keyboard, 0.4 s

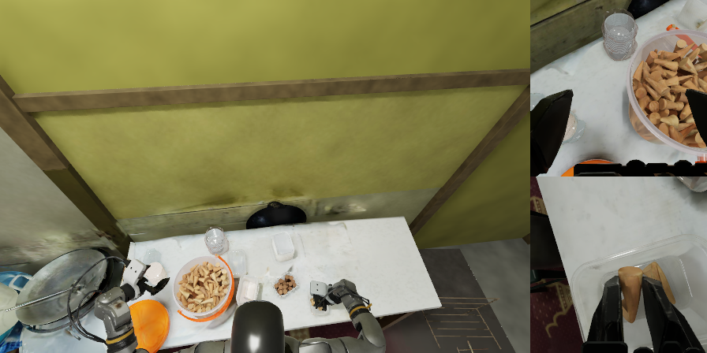R 211 1086 291, -47 88 -4, 18 14 97, 15. L -345 843 313, 41 58 71, 88 -3 -48, 82. Camera 1132, 1 75 66, 100 -1 0

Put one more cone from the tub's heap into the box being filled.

R> r1 z16
